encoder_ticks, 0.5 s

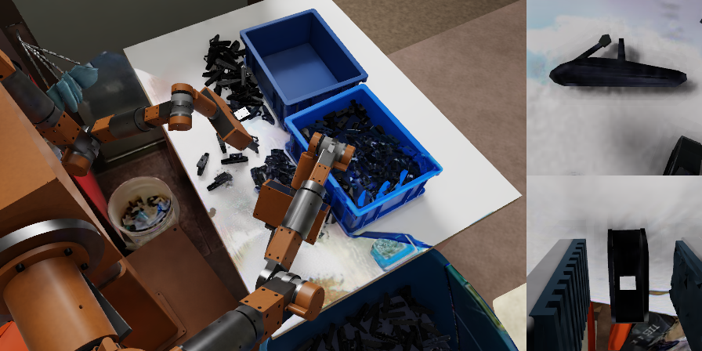R joints 145 -95 -120 -47 22 136 2, 364 -201 31, -56 -25 -79, 40 -92 1, 28. L joints -102 -104 137 -103 20 97 -34, 506 106 66, 49 -6 -87, -13 -99 0, 88. Camera 113 -465 988, 32 40 -86, 78 -63 0
3698,970,685,1515,2301,3598,2070,28,887,859,3609,879,2277,3156,1657,88

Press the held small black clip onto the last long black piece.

3706,969,692,1508,2303,3611,2073,28,891,863,3608,879,2277,3157,1658,88
